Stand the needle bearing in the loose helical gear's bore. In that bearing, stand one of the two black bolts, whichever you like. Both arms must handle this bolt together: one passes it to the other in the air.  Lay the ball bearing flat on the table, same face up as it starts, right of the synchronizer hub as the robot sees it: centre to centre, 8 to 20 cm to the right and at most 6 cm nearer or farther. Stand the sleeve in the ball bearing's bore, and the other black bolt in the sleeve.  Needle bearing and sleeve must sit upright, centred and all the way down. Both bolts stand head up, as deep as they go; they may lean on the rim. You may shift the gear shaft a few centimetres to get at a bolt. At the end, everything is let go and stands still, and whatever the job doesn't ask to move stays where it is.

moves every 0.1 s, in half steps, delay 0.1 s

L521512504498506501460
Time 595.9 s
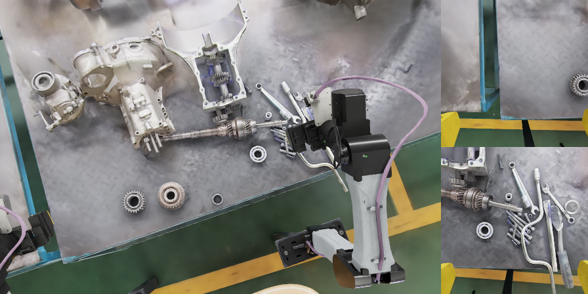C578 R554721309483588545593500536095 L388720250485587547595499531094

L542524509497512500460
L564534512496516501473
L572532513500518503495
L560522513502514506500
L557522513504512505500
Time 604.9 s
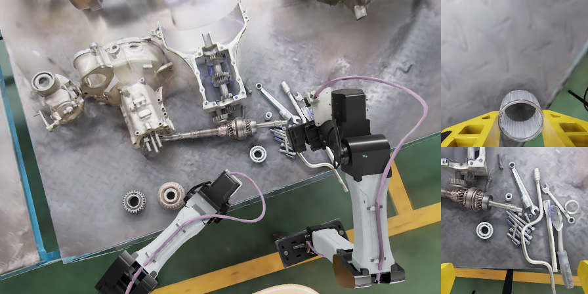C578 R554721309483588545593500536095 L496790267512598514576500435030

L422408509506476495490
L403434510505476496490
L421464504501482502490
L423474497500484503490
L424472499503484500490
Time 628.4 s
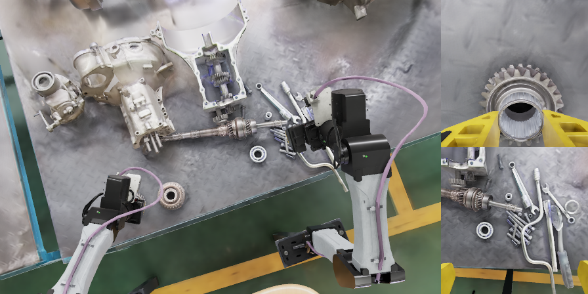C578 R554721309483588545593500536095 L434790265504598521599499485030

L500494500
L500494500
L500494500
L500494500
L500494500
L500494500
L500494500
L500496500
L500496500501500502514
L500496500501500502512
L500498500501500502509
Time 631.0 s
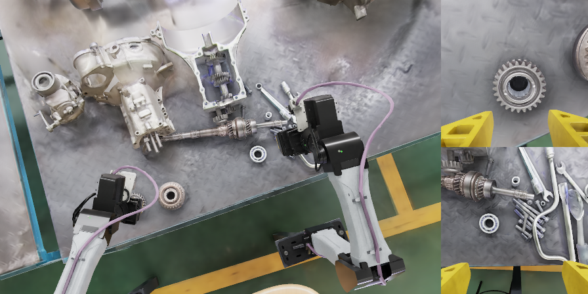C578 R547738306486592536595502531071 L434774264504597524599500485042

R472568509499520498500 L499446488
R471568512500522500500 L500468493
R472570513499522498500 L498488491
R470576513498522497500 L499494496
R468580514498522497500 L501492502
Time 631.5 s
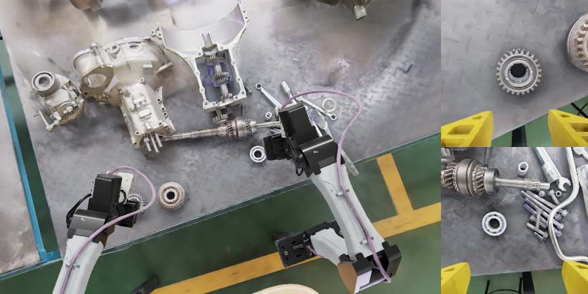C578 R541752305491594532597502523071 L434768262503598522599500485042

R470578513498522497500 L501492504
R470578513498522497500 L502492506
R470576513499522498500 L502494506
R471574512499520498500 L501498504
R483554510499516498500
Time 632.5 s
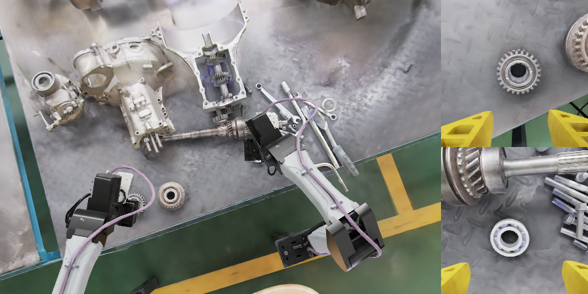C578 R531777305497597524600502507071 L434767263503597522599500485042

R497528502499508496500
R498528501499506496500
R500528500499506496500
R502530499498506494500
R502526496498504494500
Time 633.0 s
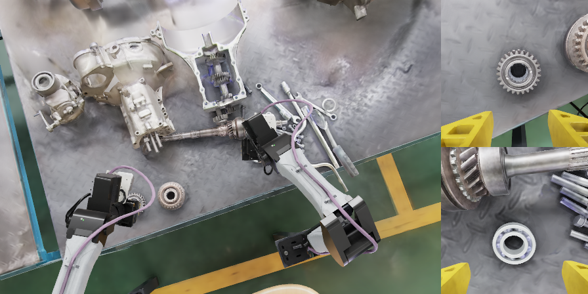C578 R530781306497597524600502504071 L434767263503598522599500485042

R503520498498504494500
R506516498501504494500
R506512498501502494500
R506512498501502494500
R506510498500502493500
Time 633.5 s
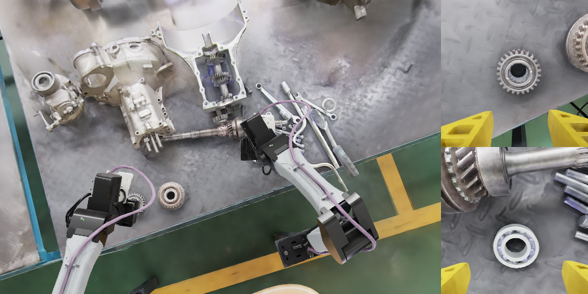C578 R529782306497597524600502503071 L434767263503598522599500485042

R508510497500502493500
R508510497
R505506496
R503504498
hold
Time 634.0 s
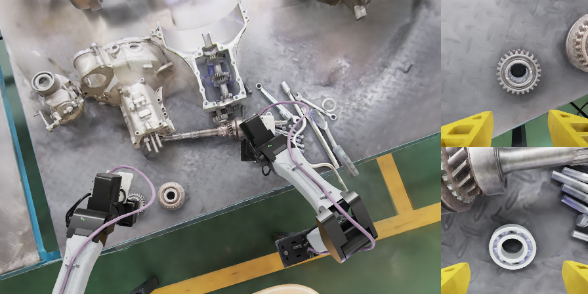C578 R530783306500597524600500502071 L434767263503598522599500485042

hold
hold
R498522497
R495538494
R495538494
R493534500
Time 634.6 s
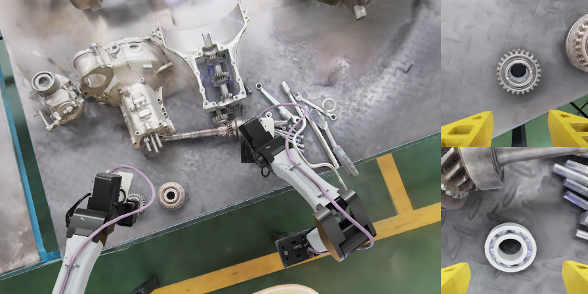C578 R530787304501598522600498502071 L434767263503598522599500485042

R490524507504500505500
R490524510505500504500
R492522506
R492518506
R492514506
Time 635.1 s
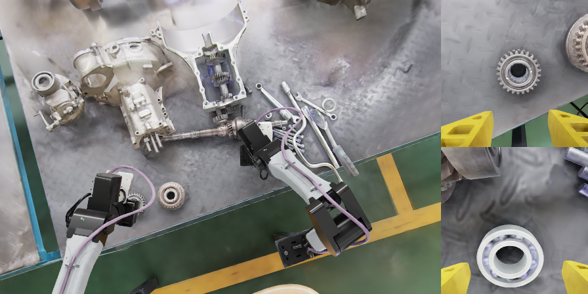C578 R530794304502598522600498502071 L434767263503598522599500485042

R495514506
R495516506
R496514505
R496508505
R496502505
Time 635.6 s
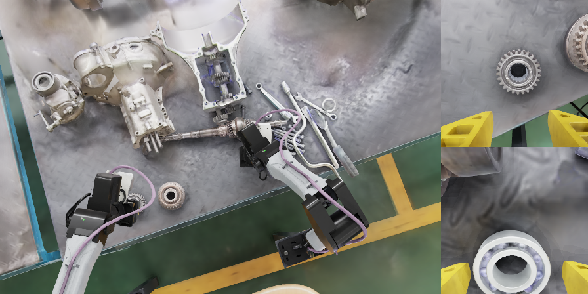C578 R530797304501597522600498502071 L434767263503598522599500485042

R496498505
R498498504
hold
hold
hold
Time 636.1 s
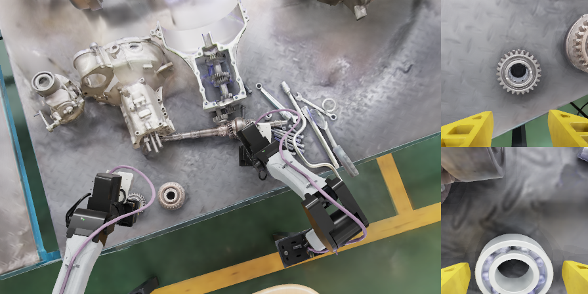C578 R529797304501597523600499502071 L434767263503598522599500485042

hold
R500498500498500501470
R500500500498500501470
R500498500501500502484
R500500500500500500489
R500500500498500501489
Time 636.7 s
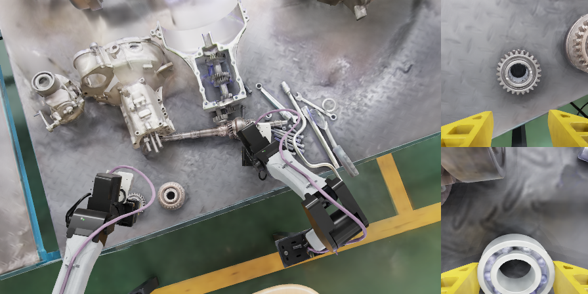C578 R529797304500597523600499502053 L434767263503598522599500485042

R500500500498500501489
R499490498
R496480498
R491470494
R484458492
R458456481502486503490
R432454473505472506490
R416460465506460505490
R412466466505456506490
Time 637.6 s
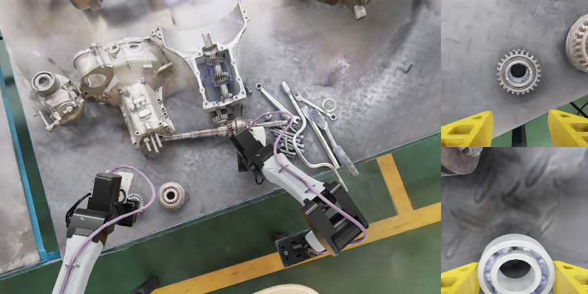C578 R524795299500598521599497511053 L434767263503598522599500485042

R434470479505468506490
R434474479505466506490
R428478474504462505490
R438480481504468505490
R432482479502466506490
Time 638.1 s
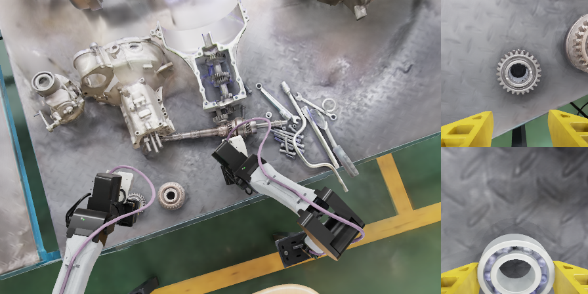C578 R512793292494598521594498534053 L434767263503598522599500485042

R439490478501468504490
R439492478501468504490
R439498478501468504490
R448500487502472506490
R454502495502476506490
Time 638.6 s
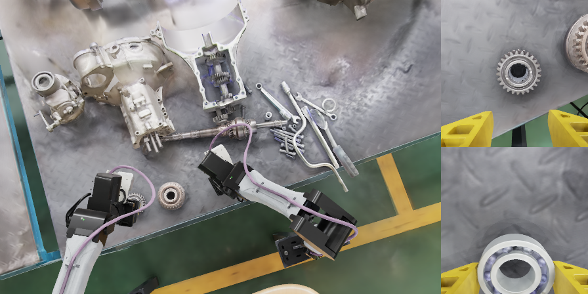C578 R503794286491598518585498553053 L434767263503598522599500485042

R456500498503478508490
R457498500503480508490
R458496501504482509490
R462498503504488509490
R469500506504492509490
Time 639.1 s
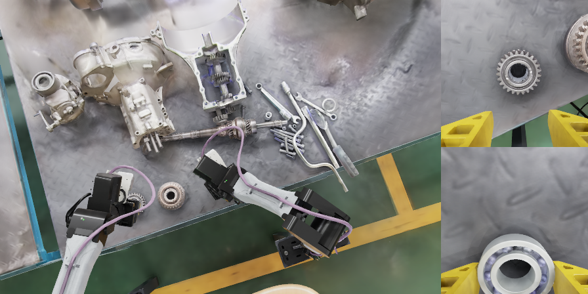C578 R501796284490598517580498560053 L434767263503598522599500485042

R472500506502494509490
R478502504500496507490
R482500503501496504490
R484500502501496504490
R486500501
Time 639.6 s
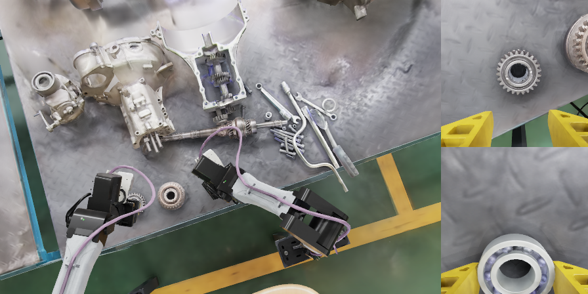C578 R499797285487598518579499561053 L434767263503598522599500485042

R486500501
R486500501
R486500501
R487500500
R490500500
R492500499
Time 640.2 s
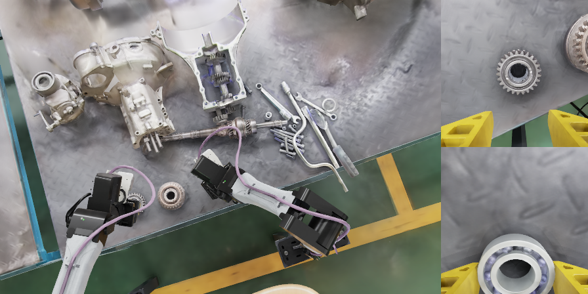C578 R498797285486597519578499562053 L434767263503598522599500485042

R494500499
hold
hold
hold
hold
R502500499500500500515
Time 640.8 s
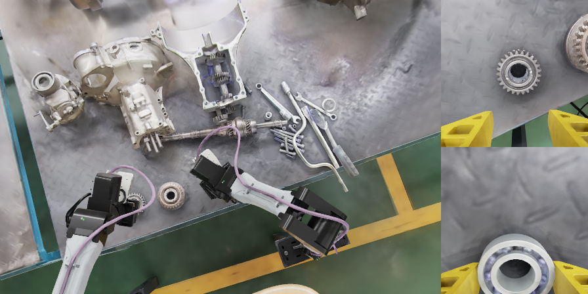C578 R497797285486597519578499563053 L434767263503598522599500485042

R502500499500500500515
R502500499500500500511
hold
R502498503
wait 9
R502476503
R504454505
R513440520502488496520
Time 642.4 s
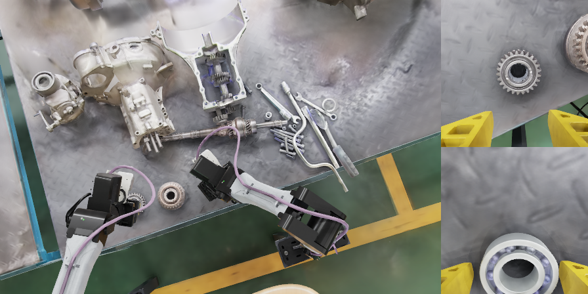C578 R497797284486597518578500563066 L434767263503598522599500485042

R515430536507474492520
R524438549508464487511
R533450548507456482500
R538460547507450480500
R539462548509448478500
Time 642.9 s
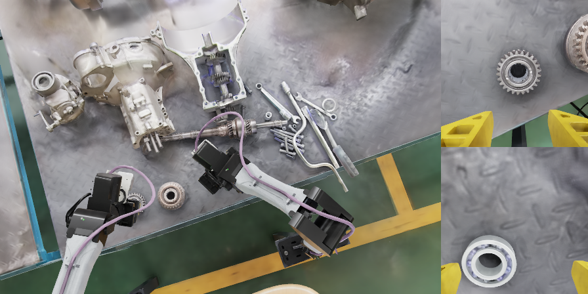C578 R500788293487597520567494574085 L434767263503598522599500485042

R537462550509446478500
R533462550509446478500
R533464550507444480500
R533468550506446478500
R534472549506446478500
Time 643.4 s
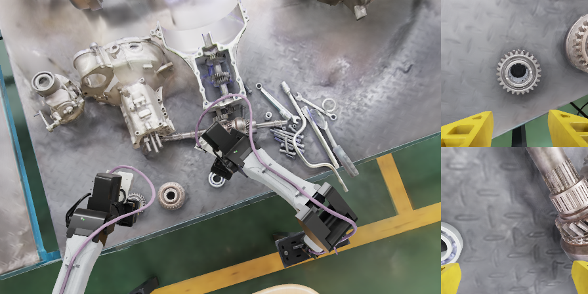C578 R506781304491597524541482589085 L434767263503598522599500485042

R535478546505446476500
R524490529501458482500
R522494526500462483500
R518496521498466484500
R516494525499470486500
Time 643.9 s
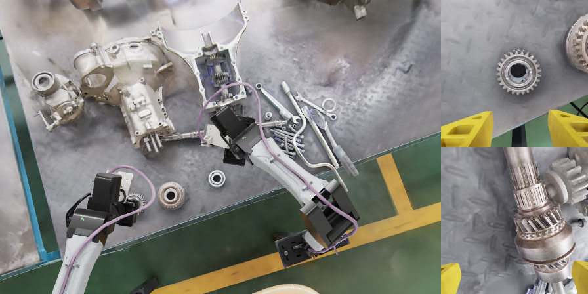C578 R511776313494596527515474595085 L434767263503598522599500485042

R514494522499476488500
R512500519499478488500
R511506514497480490500
R508510514497480490500
R508510514498482491500
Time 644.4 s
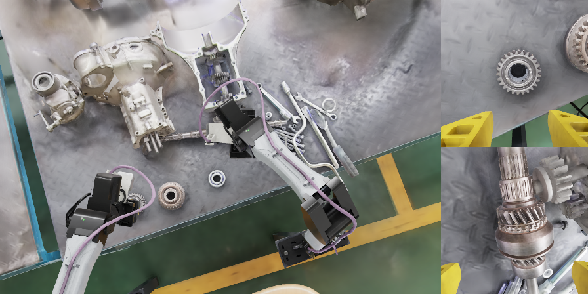C578 R514775317495596529499471596085 L434767263503598522599500485042

R506508518500482493500
R503504518501484494500
R501504514499488496500
R496504511499492498500
R494502509
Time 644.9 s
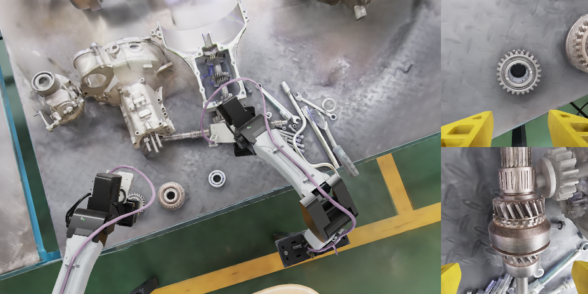C578 R515776319497596529488471595085 L434767263503598522599500485042

R495502506
R495502506
R495502504
hold
hold
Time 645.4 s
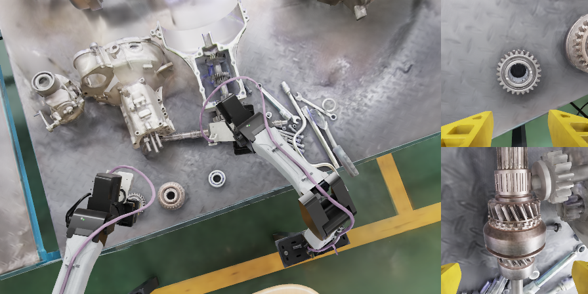C578 R515776320497596529488471595085 L434767263503598522599500485042

hold
hold
R503530508
R508558517
R508556517
R506564511
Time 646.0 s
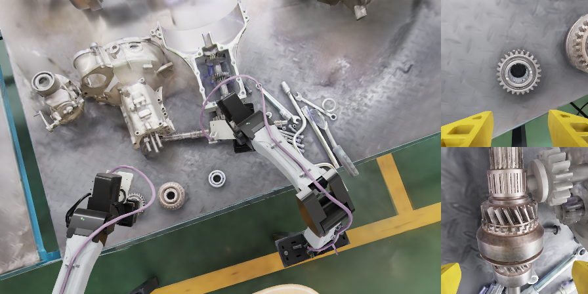C578 R516781323498596528489472595085 L434767263503598522599500485042

R499560508
R496556511
R499554508
R500534503
R500518497
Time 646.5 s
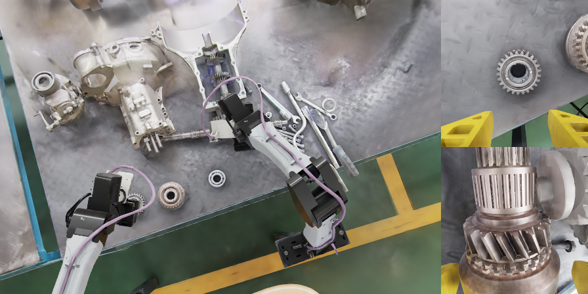C578 R515790325497596528488472595085 L434767263503598522599500485042

R501510494
R501510492
R503510490497500500470
R504512489497500500470
R502508496500500500483
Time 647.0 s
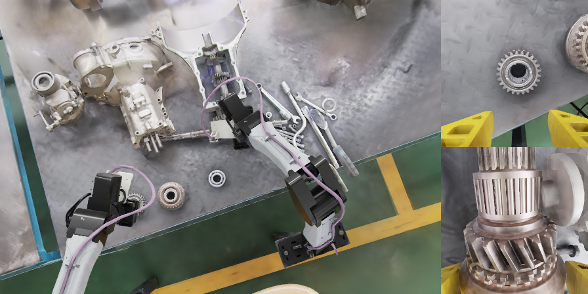C578 R515790325497596527488473596068 L434767263503598522599500485042

R503504500503500500488
R503504500503500500488
R503504500502500499488
R503496500
R503486500
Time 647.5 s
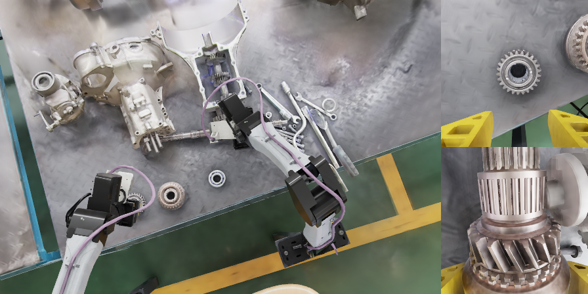C578 R515790325496596527488473595068 L434767263503598522599500485042

R503482500
R503476500
R502476499
R503476498502502499490
R504476495
R502478493
R503480490
R504480489502504499490
R506482485
R508482484502506499490
R508484481502508499490
R509484478500508500490
R509486476499508498490
R510486473497508500490
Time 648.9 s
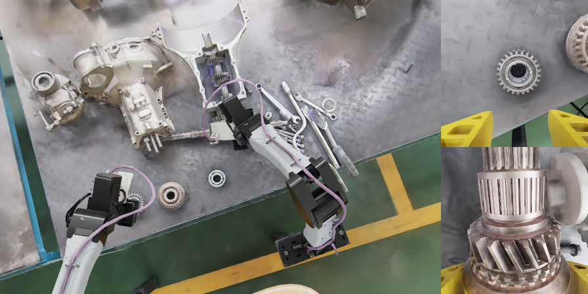C578 R515790324496595530489470595068 L434767263503598522599500485042

R510486473497508500490
R508488471496508498490
R510490470494508499490
R510490467494508499490
R510492467493508498490
